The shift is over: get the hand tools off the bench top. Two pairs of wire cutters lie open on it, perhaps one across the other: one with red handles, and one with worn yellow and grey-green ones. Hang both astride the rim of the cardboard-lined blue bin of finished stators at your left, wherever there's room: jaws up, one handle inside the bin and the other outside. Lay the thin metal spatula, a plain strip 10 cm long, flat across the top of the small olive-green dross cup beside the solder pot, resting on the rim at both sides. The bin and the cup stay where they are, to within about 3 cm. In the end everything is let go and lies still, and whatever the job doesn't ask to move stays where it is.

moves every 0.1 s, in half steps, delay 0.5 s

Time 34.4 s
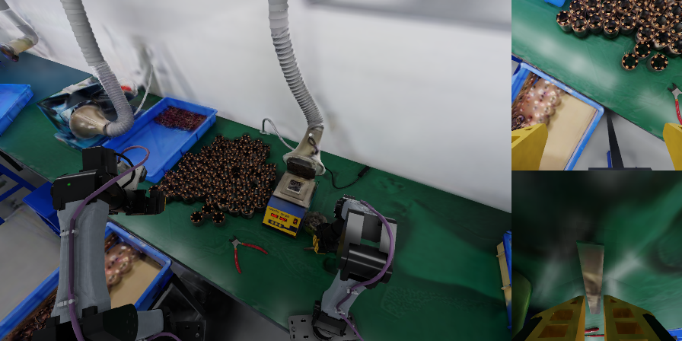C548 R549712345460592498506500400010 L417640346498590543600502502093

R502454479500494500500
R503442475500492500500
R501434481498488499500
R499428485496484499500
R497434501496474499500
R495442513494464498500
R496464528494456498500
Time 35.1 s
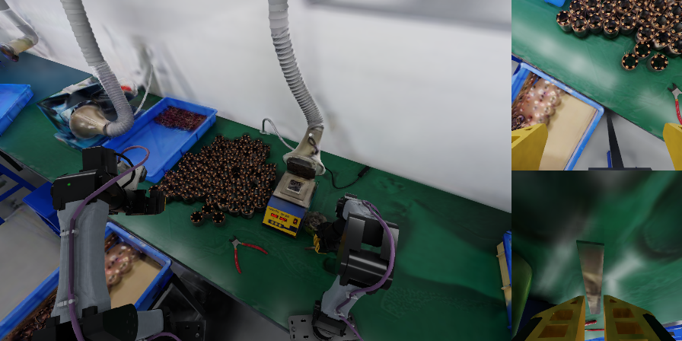C548 R550707344460592499507501400010 L417640346498590543600502502093

R493486540490450498500
R495508545487448499500
R498514551487446499500
R500516551489450500500
R500516549489452500500
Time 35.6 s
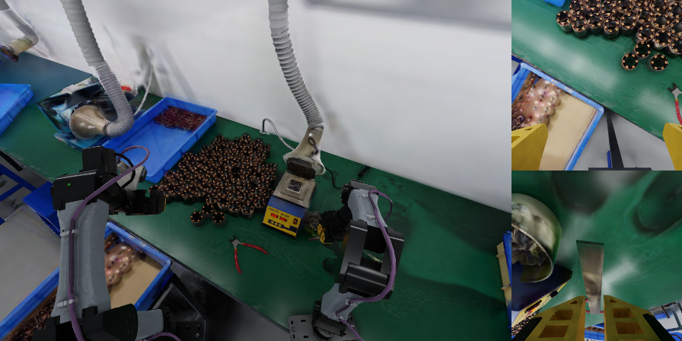C548 R551691348464593499517506402010 L417640346498590543600502502093

R499520536489458500500
R499522525489464500500
R498522506489474502500
R497522497489484502500
R495522492489490502500
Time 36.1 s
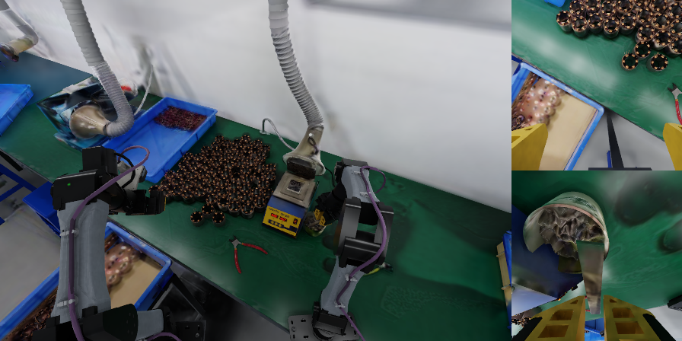C548 R551689360467594489543504410010 L417640346498590543600502502093

R494522493489492502500
R495522496491492501500
R495524496491494501500
R495522496493494502500
R497514497496496500500
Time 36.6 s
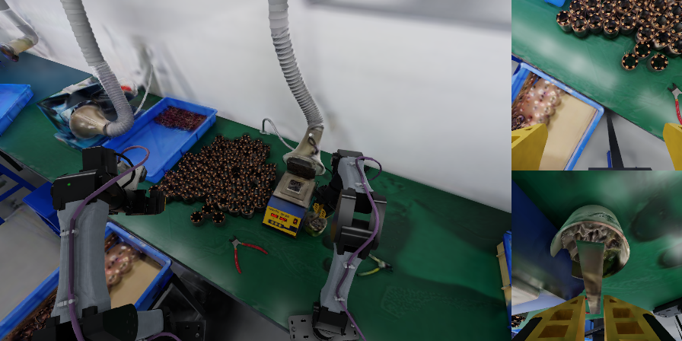C548 R552689366470594483558504418010 L417640346498590543600502502093

R499506497
hold
hold
hold
R498514499497502503500
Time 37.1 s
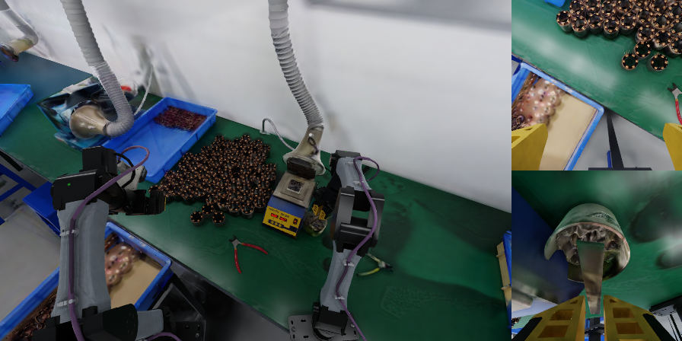C548 R552691366470593479560501420010 L417640346498590543600502502093

R496526500496502505500
R495536502496500505500
R494540504496500505500
R496536509
R497532514
R497528514507502503500
R499524515507502503500
R499524515507502503500
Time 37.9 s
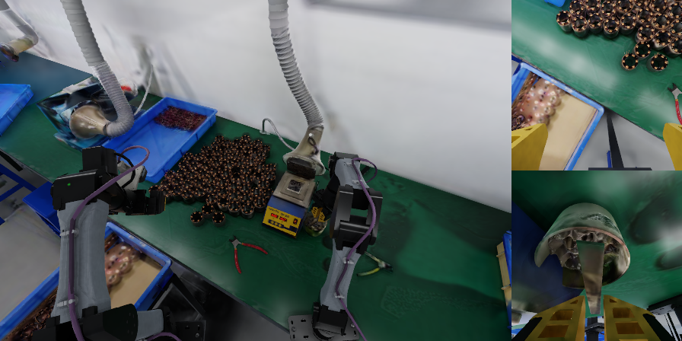C548 R551694365470592475561498421010 L417640346498590543600502502093

R499524515507502503500
R497520514507502503500
R499516515507502503500
R499510515507502503500
R498510512506502502500
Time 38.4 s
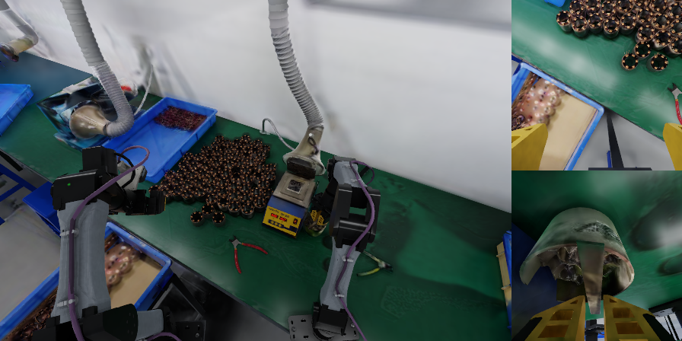C548 R551699364469591473561497421010 L417640346498590543600502502093

R498510512506502502500
R498510512506502502500
R498510512506502502500
R498510510506502502500
R498508510506502502500
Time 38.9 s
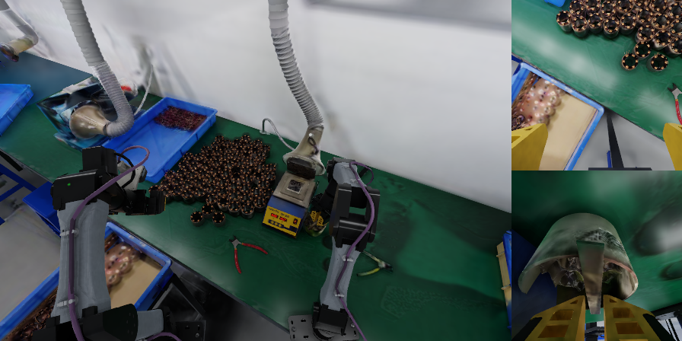C548 R551700365469591473561497421010 L417640346498590543600502502093

R498508510
R498508510
R498508510
R498508510
R498506510
R498508510
R498508510
R498508510
R498508510
R498506510
R499502508504502501490
R500498506
R499500508506502502517
R499500508506502502517
R500498506504502501514
R500492500
R501490496
R501490496
R500478494 L519518501496496494500
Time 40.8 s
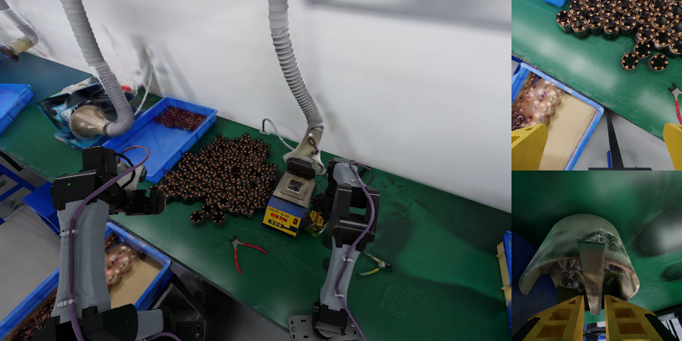C548 R551701365469591474561499421019 L417640346498590543600502502093

R499466491 L540536502492492488500
R500440489502500494500 L573568505484482481494
R501416487506500490500 L595586509479474477494
R513392483511510483500 L606596513478464479493
R526372482516518476500 L605598517477456481500
R559390465514538473508 L605604521475450486495
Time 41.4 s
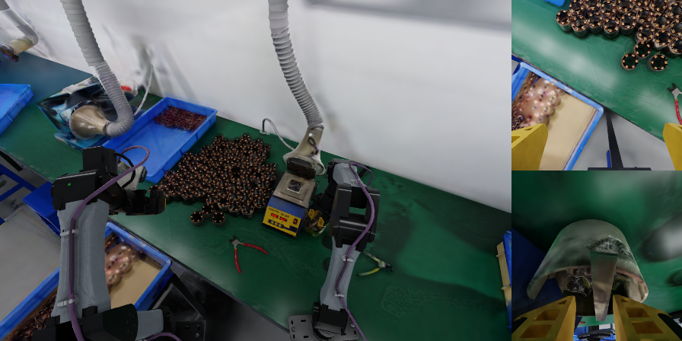C548 R551701366468592476561501421026 L418641346499591541600500502093

R587418446510554474508 L605608523476446491500
R616464422502568479516 L607608524478442496495
R629500408496574483512 L605608521480440501500
R628520412498576484518 L603606522483438504500
R628524423503574482512 L600608519484436509500
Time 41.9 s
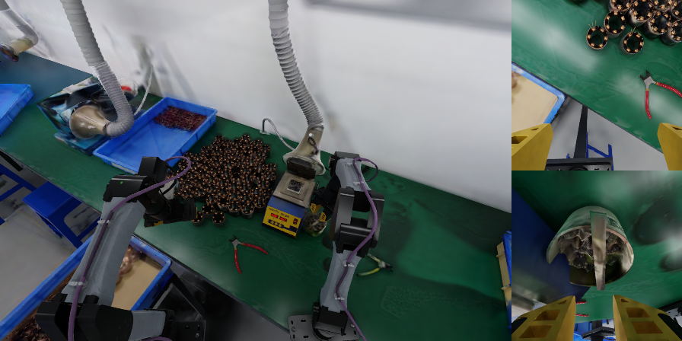C548 R551692366471594481559502419026 L438656346508596527599489509084

R628520429505574481517 L585596518489440511500
R631518432506574479511 L573582515493444512500
R631518432506572479511 L553550518500454511500
R627520431503570480506 L540530520503464510500
R614516439503560482505 L520512516505474508500
